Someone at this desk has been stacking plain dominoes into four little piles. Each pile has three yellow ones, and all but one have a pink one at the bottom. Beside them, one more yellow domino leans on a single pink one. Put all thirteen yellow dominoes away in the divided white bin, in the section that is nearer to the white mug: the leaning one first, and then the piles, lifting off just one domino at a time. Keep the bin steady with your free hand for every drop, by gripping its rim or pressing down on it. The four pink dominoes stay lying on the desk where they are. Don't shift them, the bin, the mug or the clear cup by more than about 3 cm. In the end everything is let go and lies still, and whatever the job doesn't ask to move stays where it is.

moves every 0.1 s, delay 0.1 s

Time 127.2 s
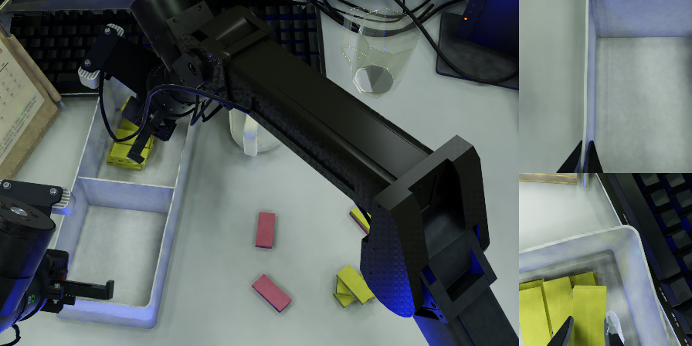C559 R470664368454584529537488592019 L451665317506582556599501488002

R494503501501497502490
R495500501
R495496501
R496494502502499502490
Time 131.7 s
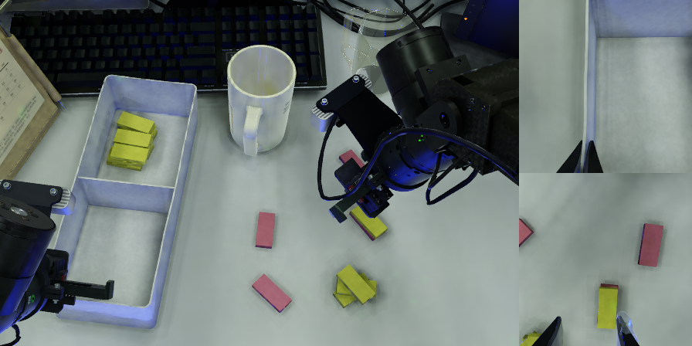C559 R536656339479595525575499566034 L451665317506582556599501488002

R510528497495505497500
R510531496494506496500
R509527497495505496500
R509522498496504497500
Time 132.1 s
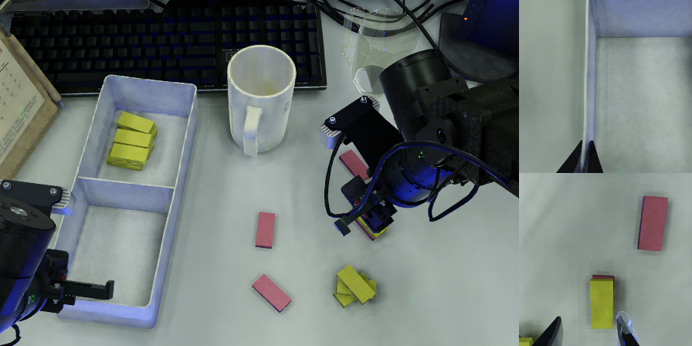C559 R539664337482596521578500563034 L451665317506582556599501488002

R507517498497503498500
R505515498498502498500
R504514499498502498500
R504515499498502498500
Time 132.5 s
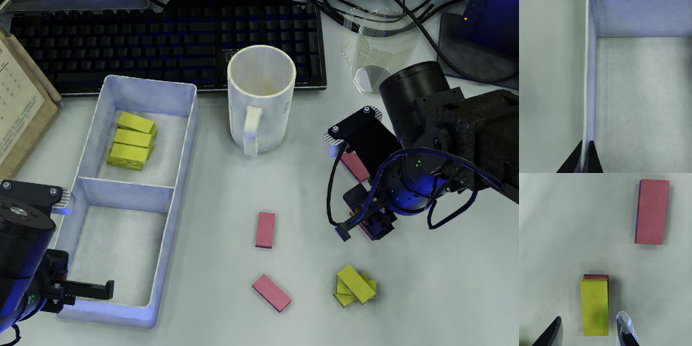C559 R540669337484597520580501561034 L451665317506582556599501488002

R503515499
R503513499
R503512498
R504512498
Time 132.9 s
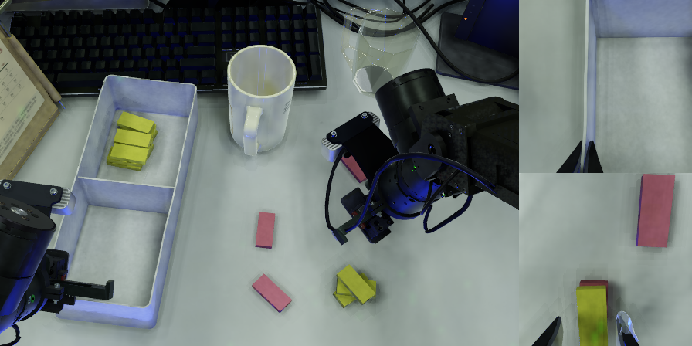C559 R540671337484597520580501560034 L451665317506582556599501488002

R504510498
R503508498
R503507498
R504507498
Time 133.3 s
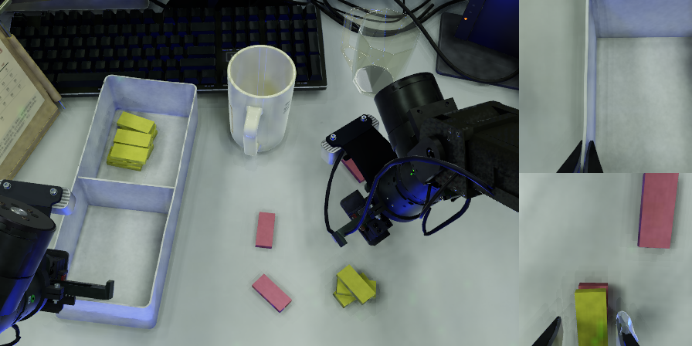C559 R540673337484597520580501560034 L451665317506582556599501488002

R504507497
R504506497
R503504498
R502503499
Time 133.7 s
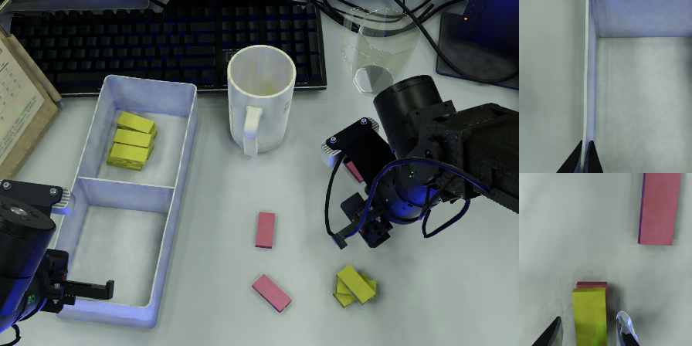C559 R541674337485597519580500560034 L451665317506582556599501488002

R501502499
hold
hold
hold
R500500500500500500476
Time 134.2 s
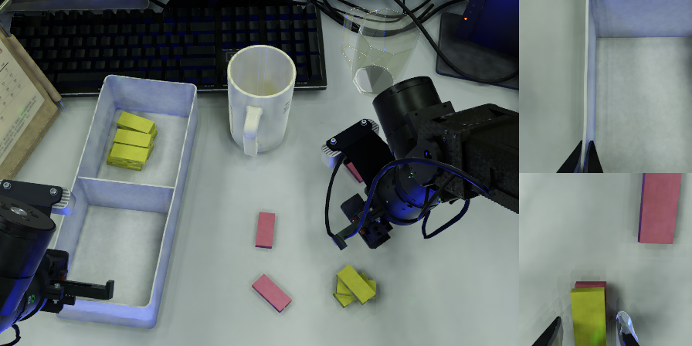C559 R541674337486597519580500559034 L451665317506582556599501488002

R500500500500500500476
R500500500500500500486
R500500500500500500491
R500500500500500500491
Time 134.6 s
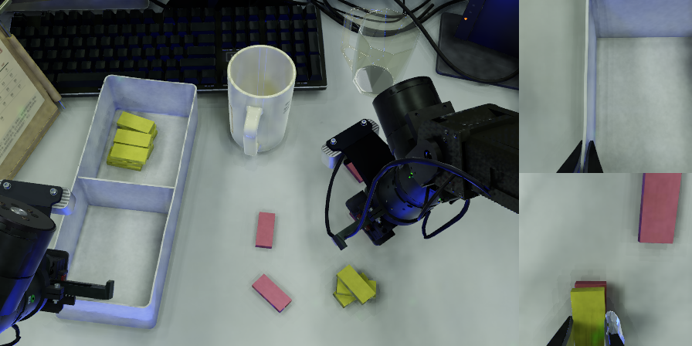C559 R541674337486597519580500559019 L451665317506582556599501488002

R500500500500500500491
R498485500501496501490
R497470501503492502490
R486452504504489504490
R477443507504488504490
R464448507503488504490
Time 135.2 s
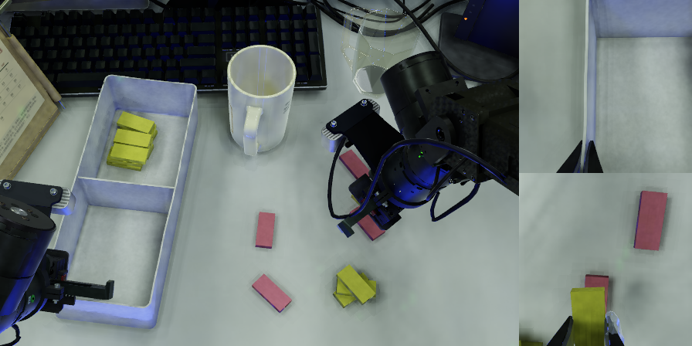C559 R539663338482596521575500566019 L451665317506582556599501488002

R455456507503488504490
R455472508502490503490
R460484507501492502490
R464489508501493502490
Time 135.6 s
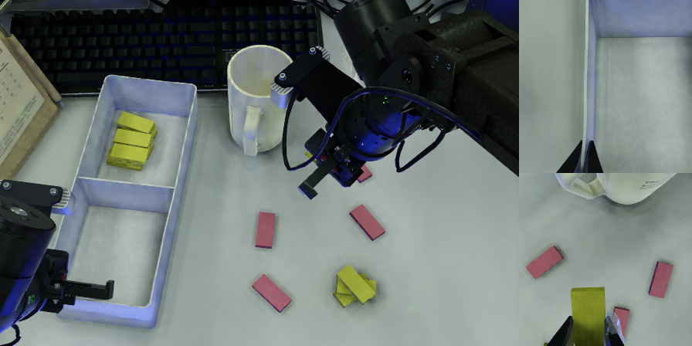C559 R523648342476594522566499575019 L451665317506582556599501488002

R474491506501495502490
R473493507502495502490
R467494508502495502490
R460494509502494503490
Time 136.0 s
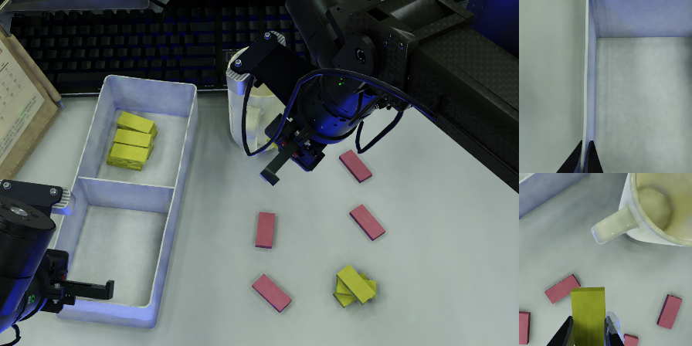C559 R512646345473594522560499580019 L451665317506582556599501488002

R472495506502496502490
R473497507502495502490
R468498509502494502490
R461499510502493503490
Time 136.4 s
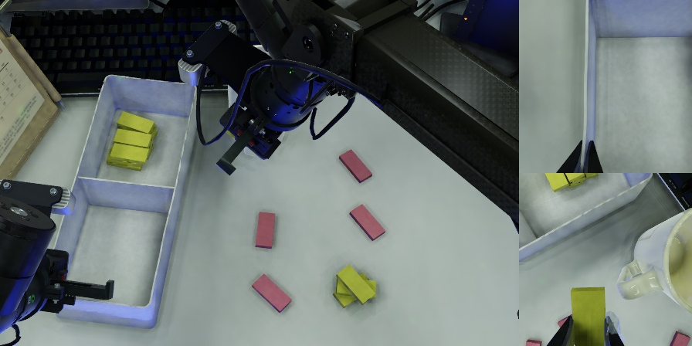C559 R500645349470593522555499583019 L451665317506582556599501488002

R471499505502495502490
R472500506502495502490
R467502509502494502490
R462505510503493503490
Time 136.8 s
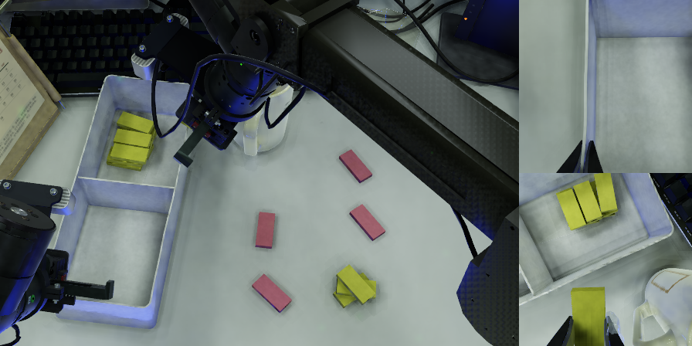C559 R489646352466592522550498587019 L451665317506582556599501488002

R473504505502494502490
R474507505502494502490
R471511507502494503490
R468517506502493503490
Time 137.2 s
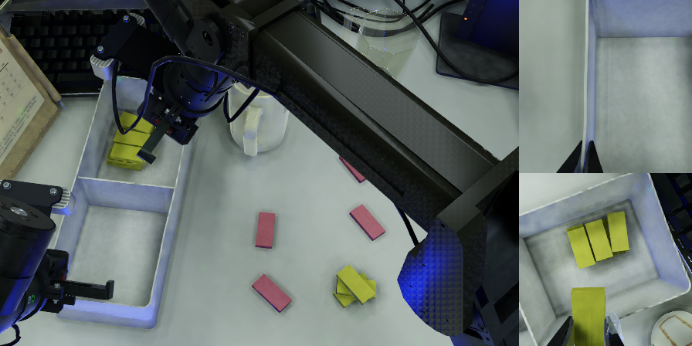C559 R478650355463591522544496590019 L451665317506582556599501488002

R475513503501494502490
R484511503502494502490
R490512502502495503490
R490513502502495503490
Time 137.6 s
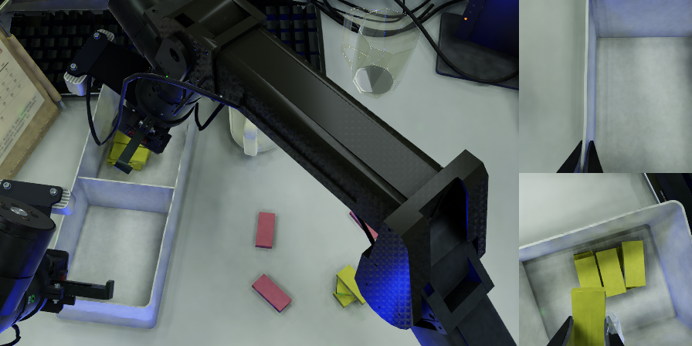C559 R471658356462590520539496592019 L451665317506582556599501488002

R491508503503496503490
R491504503503497504490
R492504501502497503490
R492500502502497503490
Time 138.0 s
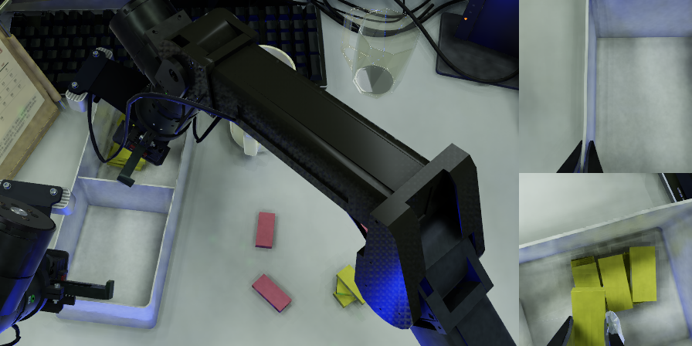C559 R469664357460590519536496593019 L451665317506582556599501488002

R492500502502497503490
R493503501502497502490
R493504501502497502490
R494502500501498502490
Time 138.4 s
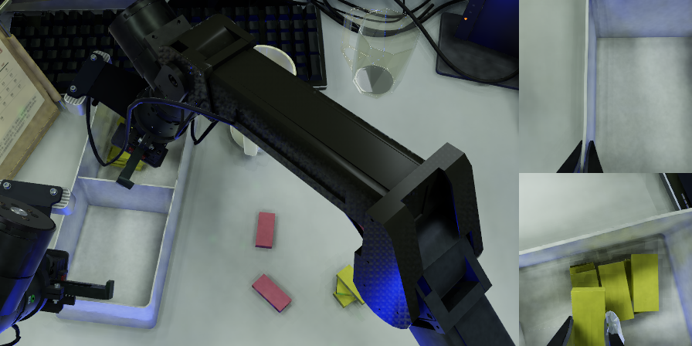C559 R468666357459589520534495594019 L451665317506582556599501488002

R495499500
R495497500
R495496500
R496496500
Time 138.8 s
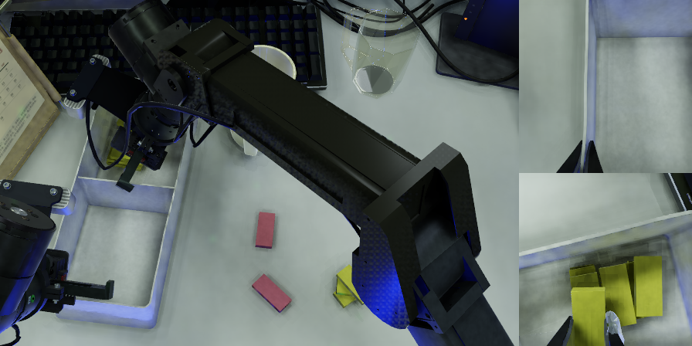C559 R468667357459589519534495594019 L451665317506582556599501488002

R496495500
R496495500
R497496500
R498497500
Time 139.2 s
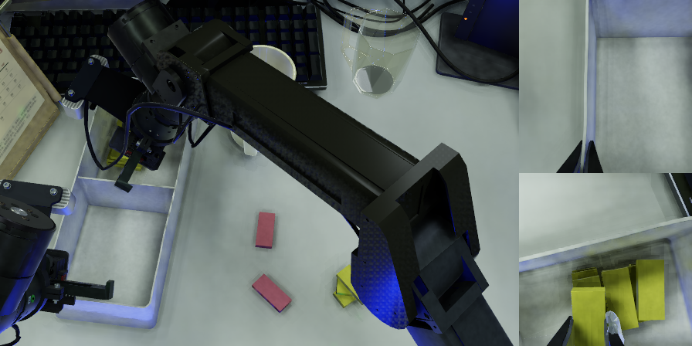C559 R467667357458589519533495594019 L451665317506582556599501488002

hold
hold
hold
R501499500500500500516
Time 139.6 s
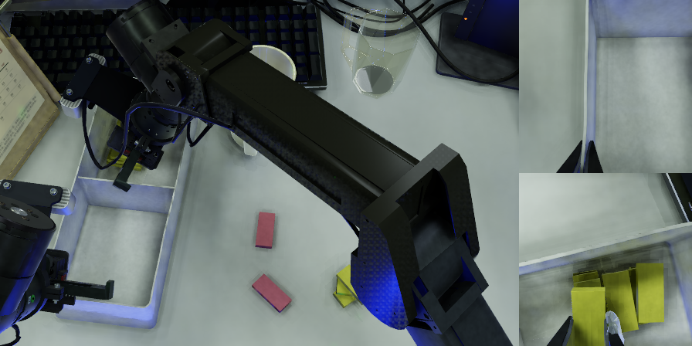C559 R467666357457588519533495594019 L451665317506582556599501488002

R500498500500500500516
R508481495499504499512
R516465491497508498500
R525466485497510497500
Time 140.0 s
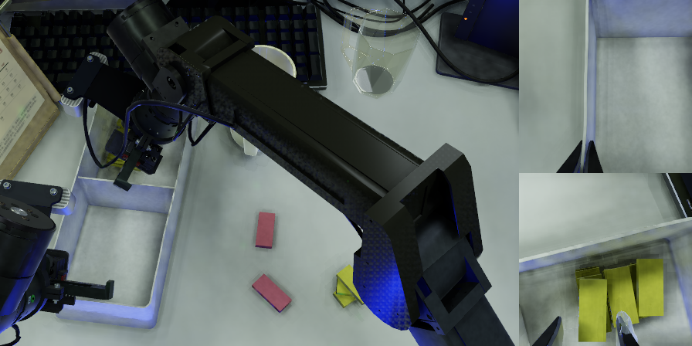C559 R468663356458589519535496594034 L451665317506582556599501488002

R531479482497509497500
R534491481497509496500
R522496491499506498500
R523497491499506498500
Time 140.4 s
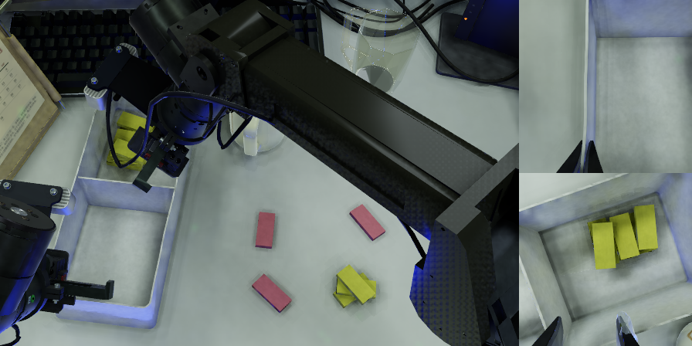C559 R478654349463591520543498590034 L451665317506582556599501488002

R528500486499507498500
R534501482498509497500
R522499492500506499500
R522502491499506498500
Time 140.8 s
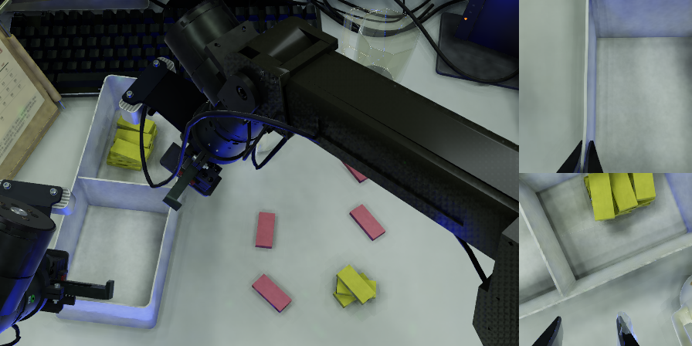C559 R488653343466592520549499587034 L451665317506582556599501488002

R528505486498507498500
R535505482498509497500
R522502491500506498500
R522504491499506498500
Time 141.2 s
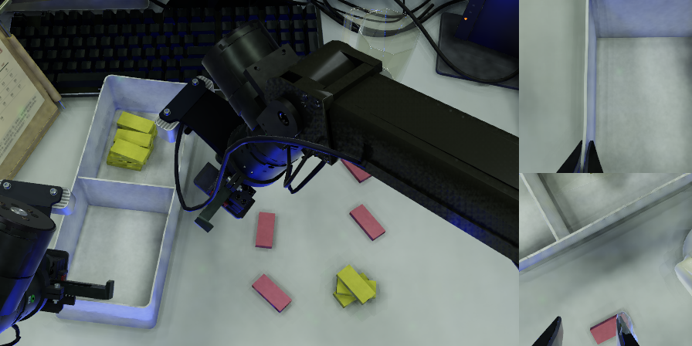C559 R498654337470593520555500583034 L451665317506582556599501488002

R528508486498507498500
R535508481498509497500
R523505490499506498500
R522505490499506498500
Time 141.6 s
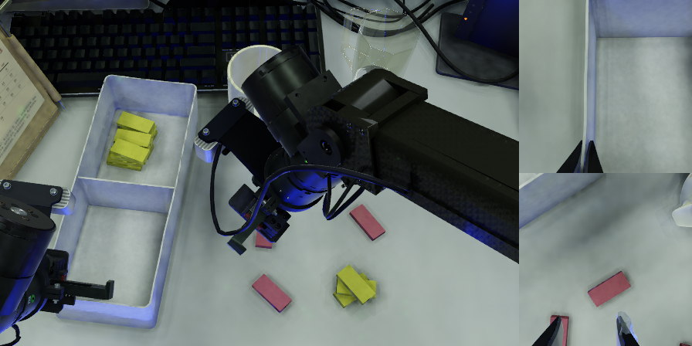C559 R507655331473594521561500579034 L451665317506582556599501488002

R527509485498507497500
R534510481497508496500
R524506490499506497500
R524507489499506498500
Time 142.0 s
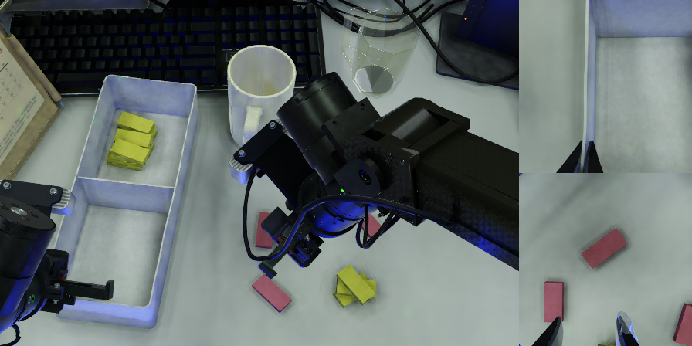C559 R517657325477595520566501575034 L451665317506582556599501488002

R528509485498507497500
R532510482497508497500
R524508488498506497500
R519509490498505497500
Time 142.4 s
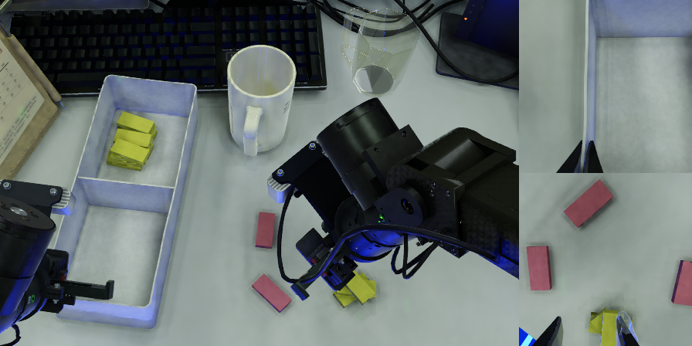C559 R526659319479596520572501570034 L451665317506582556599501488002

R517510491498505497500
R517510491498505497500
R515509494499504498500
R512507495499503498500
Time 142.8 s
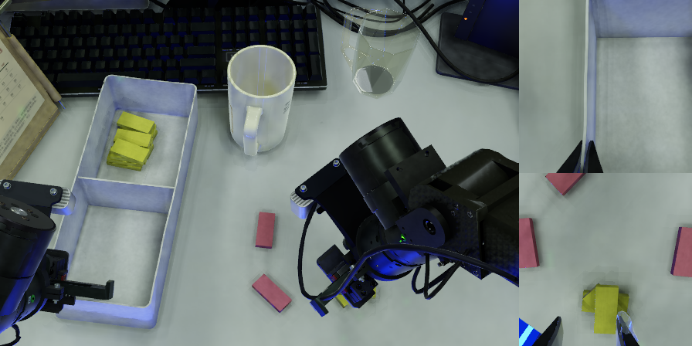C559 R531662316482596519575501567034 L451665317506582556599501488002

R510506496499503498500
R509506496499503498500
R509506496499503498500
R510506497499502498500
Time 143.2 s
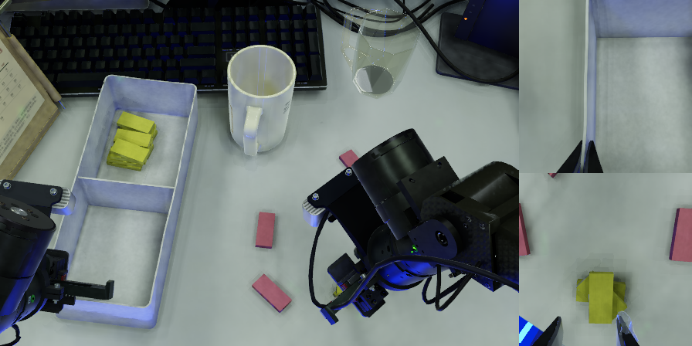C559 R534663314483597519576501565034 L451665317506582556599501488002

R509506497499502498500
R507505498
R504503499
R503503500
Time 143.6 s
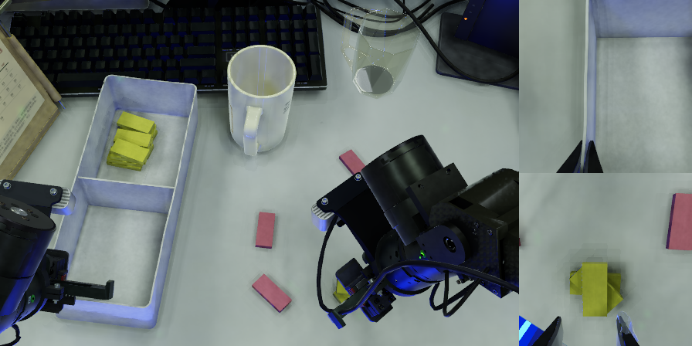C559 R536664313483597519577501563034 L451665317506582556599501488002

R503503500
R503503500
R503503499
R502503499
R502502499
R501501499
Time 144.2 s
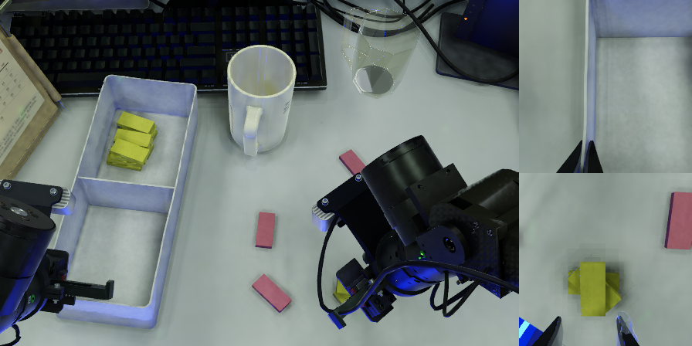C559 R536664313484597519577500563034 L451665317506582556599501488002

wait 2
R499507501
R498512502
R497512504
R497509505501499501500
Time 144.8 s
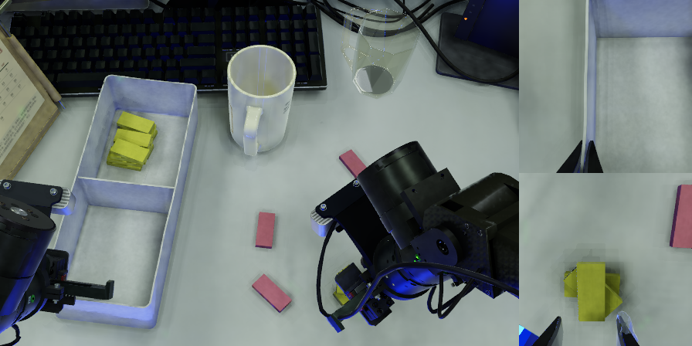C559 R537668313486597517577500563034 L451665317506582556599501488002

R497507504
R496507503
R496506503
R497506503
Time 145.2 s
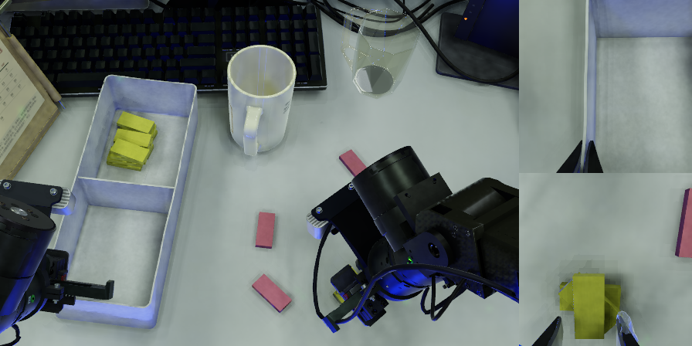C559 R536671314485597518577500564034 L451665317506582556599501488002

R497505502
R498503502
R498501501
R498500501
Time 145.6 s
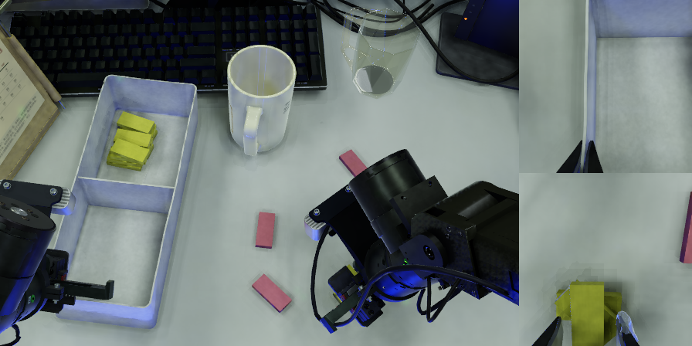C559 R536673314485597518577500564034 L451665317506582556599501488002

hold
R498499501
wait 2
R499500500500499500476
R499500500500499500476
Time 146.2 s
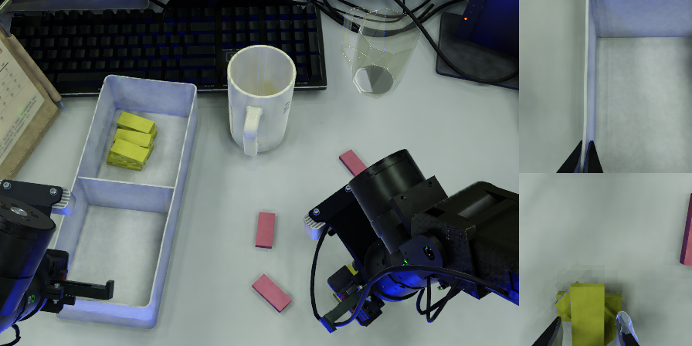C559 R536673315485597518577500564029 L451665317506582556599501488002

R500500500500500500486
R499499500500500500491
R500499501500500500491
R500500500500500500492
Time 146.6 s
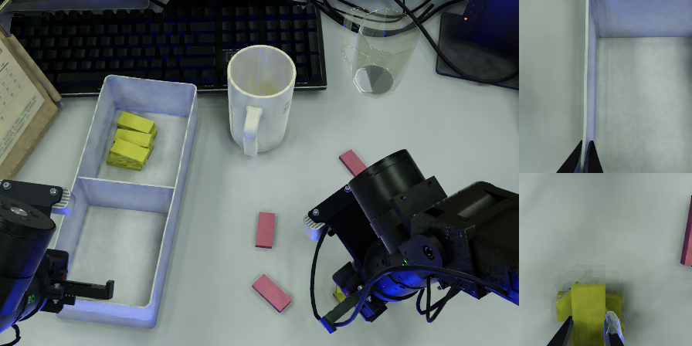C559 R535673315485597518577500564019 L451665317506582556599501488002

R492489505502497501490
R485478510504493502490
R477475516504492502490
R474480518503493502490
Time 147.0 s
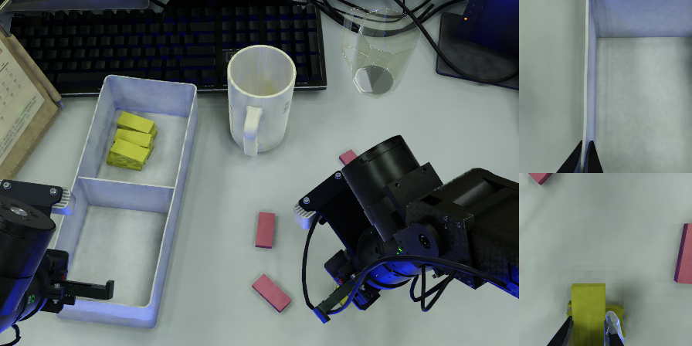C559 R531667318482596521574499568019 L451665317506582556599501488002

R473485517502493501490
R473487518502493501490
R471487519503493501490
R472488519503494502490
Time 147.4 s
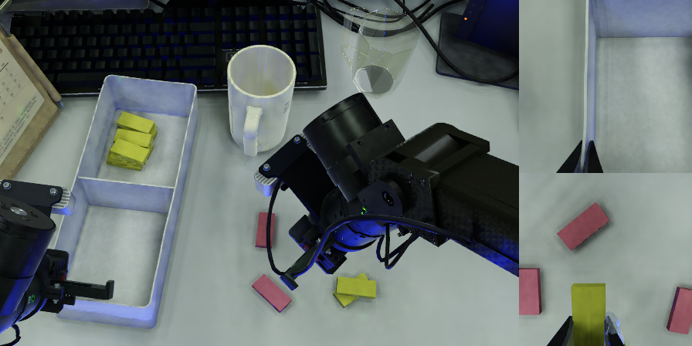C559 R521661326478595523567498574019 L451665317506582556599501488002

R471488519503494502490
R471489520502494501490
R471490519502493501490
R471491518503493501490
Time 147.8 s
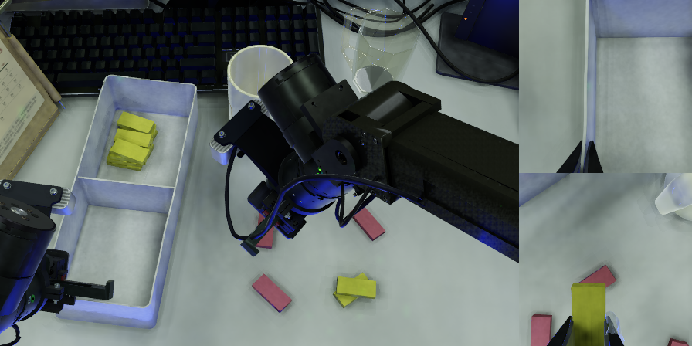C559 R509657334474593524562497579019 L451665317506582556599501488002

R471490519503493501490
R470490520503494502490
R471491520503494502490
R470493520503493501490
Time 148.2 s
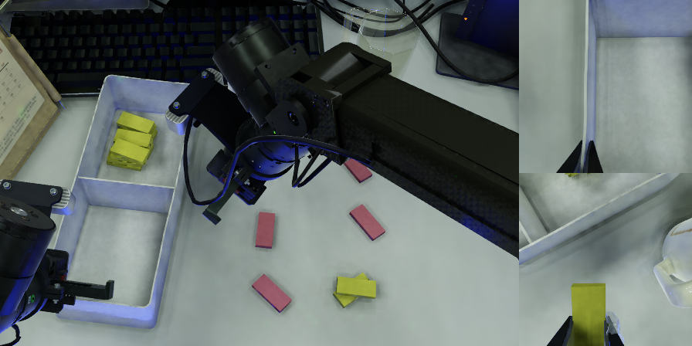C559 R498654342470592526555495583019 L451665317506582556599501488002

R470493519503493501490
R470495519502493501490
R469496519502493502490
R470497519502494502490
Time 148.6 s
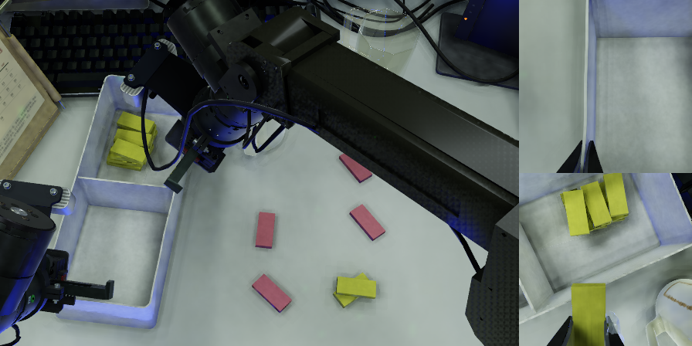C559 R486652351466590526548493587019 L451665317506582556599501488002

R470502519503494501490
R471506518503493501490
R474509516502494501490
R483505510501496501490
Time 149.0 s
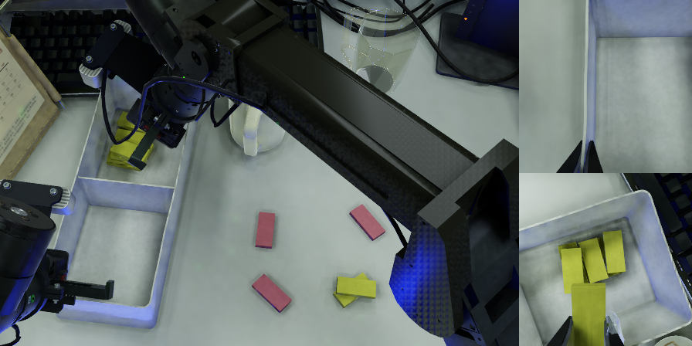C559 R474654359462588527542491590019 L451665317506582556599501488002

R490508505501496501490
R493511503502496501490
R492512504502496501490
R493511505502497501490
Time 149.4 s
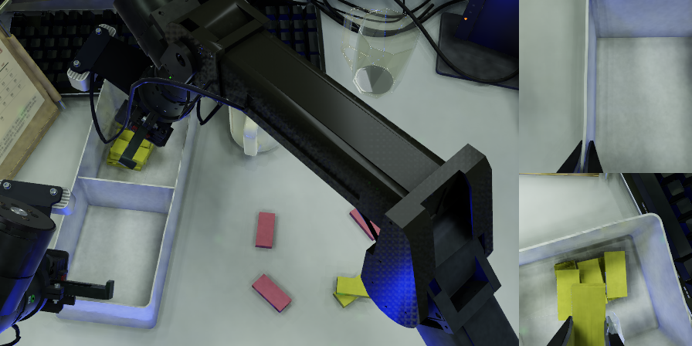C559 R470659361460588526538490592019 L451665317506582556599501488002

R494507504502498502490
R494504504502498502490
R494503503502498502490
R495503503502498502490
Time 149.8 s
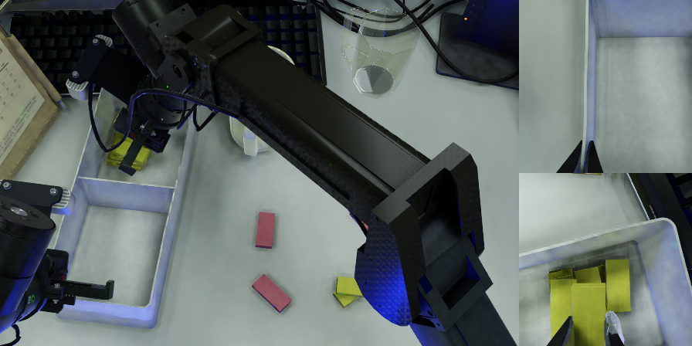C559 R469663362459587526535489593019 L451665317506582556599501488002

R495504503
R496504502
R497501502
R497499501
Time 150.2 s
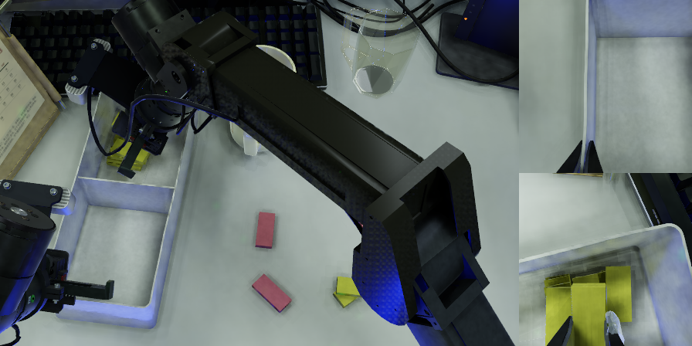C559 R468665363458587526535489593019 L451665317506582556599501488002

R498498501
R498497501
R498497501
R498497501
R499497500
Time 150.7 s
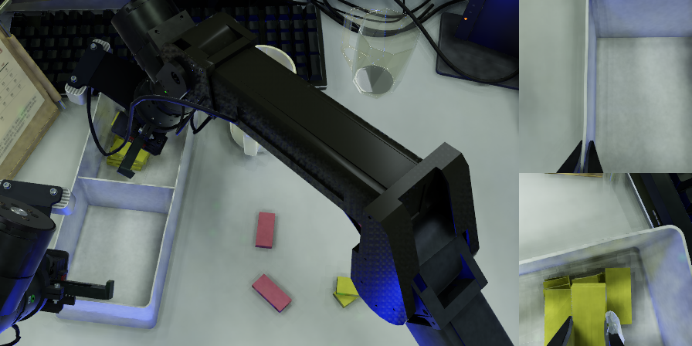C559 R468665363458587526534489593019 L451665317506582556599501488002

R499498500
hold
hold
hold
R500499500500499500516
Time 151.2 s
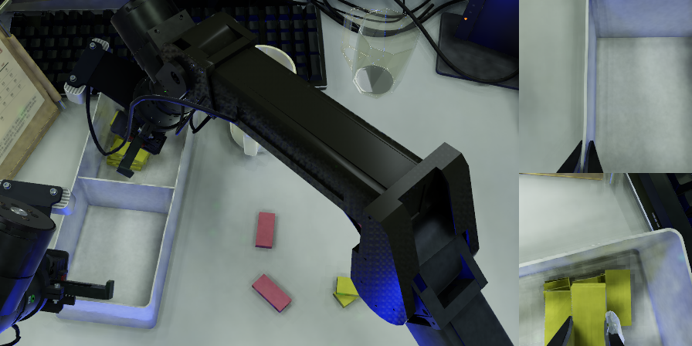C559 R467665363457587526534489593019 L451665317506582556599501488002

R500498500500499500516
R506480496500498499512
R513464491499497498500
R523465485499496497500
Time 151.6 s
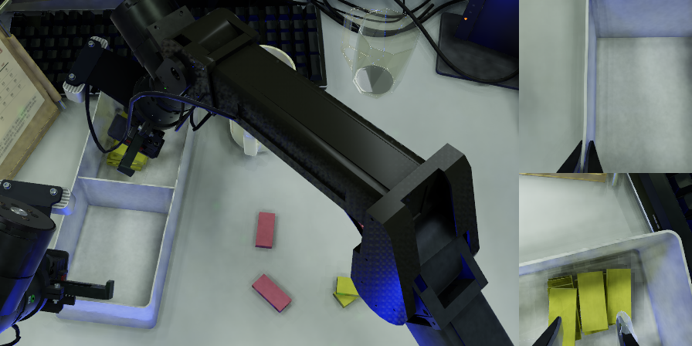C559 R468662362458587525532489594034 L451665317506582556599501488002

R530474481499496498500
R533485479499497498500
R521492488
R519495488501497499500
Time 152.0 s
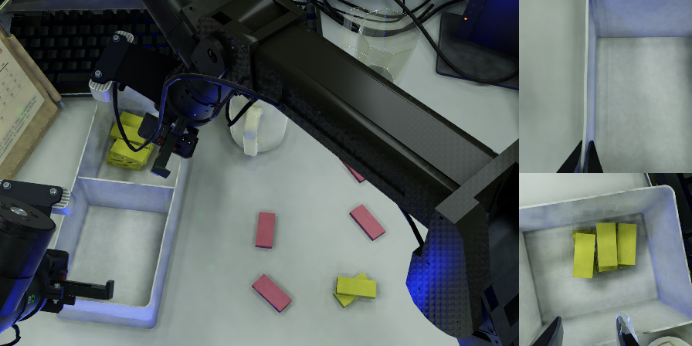C559 R478653355459589522528490595034 L451665317506582556599501488002

R524500483500497499500
R532501479499497498500
R521498488
R521501488500497499500
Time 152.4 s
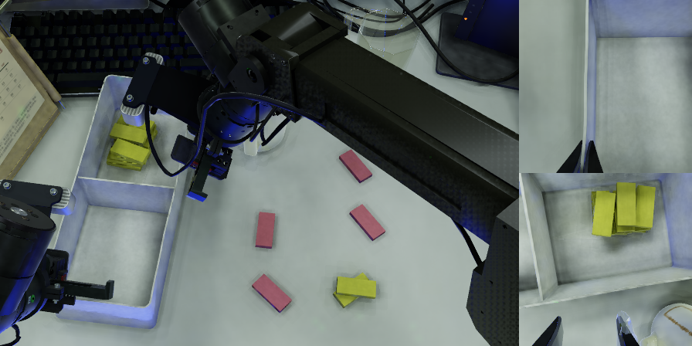C559 R488652348460590519525490596034 L451665317506582556599501488002

R526506484499497498500
R531507479498496497500
R521503487
R521505487500497499500
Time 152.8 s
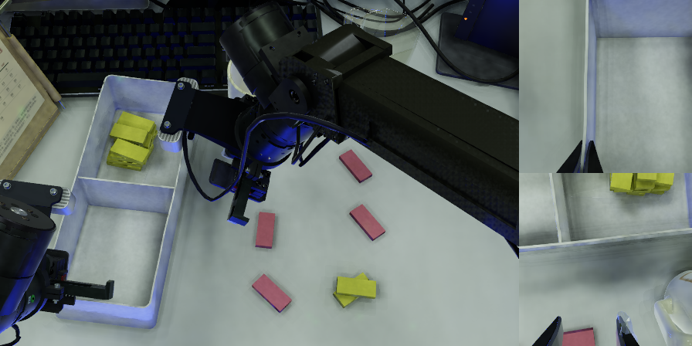C559 R497654341462591516521491597034 L451665317506582556599501488002

R525508483499497498500
R530509479498497497500
R521506486499498498500
R522507486498497498500
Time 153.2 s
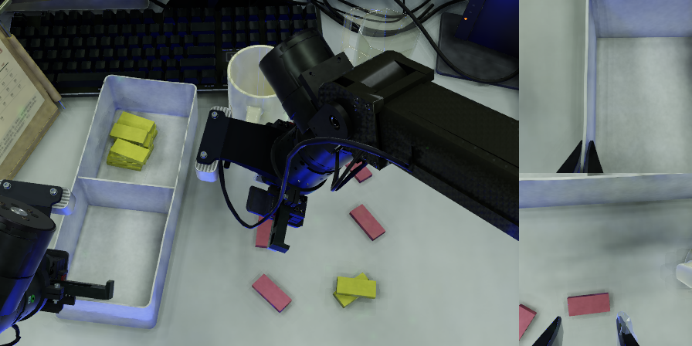C559 R507657335465592514518492598034 L451665317506582556599501488002

R526509483498497497500
R530511478497496496500
R522508485498497497500
R522509484497497497500
